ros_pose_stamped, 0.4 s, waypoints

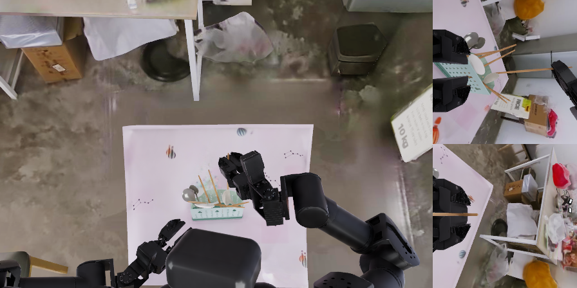R 442 -28 363, 75 42 -50, 47 -88 -4, 4. L 271 106 216, 72 -60 -34, -64 -77 0, 21. Camera 0 -6 1359, 44 1 -90, 0 -100 -1
right_pose: {position: {x: 0.4417, y: -0.0279, z: 0.3635}, orientation: {x: -0.842, y: -0.202, z: -0.481, w: 0.136}}
right_gripper: {position: 0.0041}
left_pose: {position: {x: 0.2707, y: 0.1057, z: 0.2157}, orientation: {x: 0.770, y: -0.279, z: 0.539, w: 0.196}}
left_gripper: {position: 0.0210}

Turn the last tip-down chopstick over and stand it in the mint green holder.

right_pose: {position: {x: 0.4323, y: -0.0264, z: 0.2851}, orientation: {x: -0.848, y: -0.209, z: -0.467, w: 0.137}}
right_gripper: {position: 0.0000}
left_pose: {position: {x: 0.2706, y: 0.1057, z: 0.2156}, orientation: {x: 0.770, y: -0.279, z: 0.539, w: 0.197}}
left_gripper: {position: 0.0217}
